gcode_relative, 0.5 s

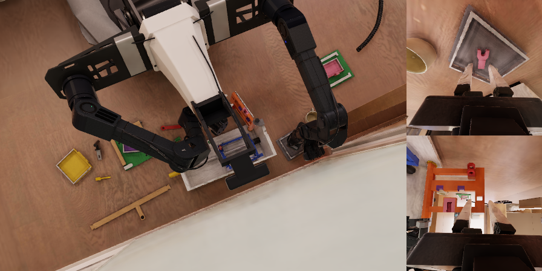R 64 115 140, -12 70 -70, -99 -16 0, 33. L 302 311 23, 0 0 -100, 58 -82 0, 31. Camera 328 -115 1494, -13 6 -99, 42 91 0

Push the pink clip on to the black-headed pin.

T1 G91 G1 X0.0 Y0.0 Z0.0 A0.0 B0.0 C0.0 S34.2
T2 G91 G1 X0.1 Y0.2 Z-2.5 A0.0 B0.2 C0.4 S0.0
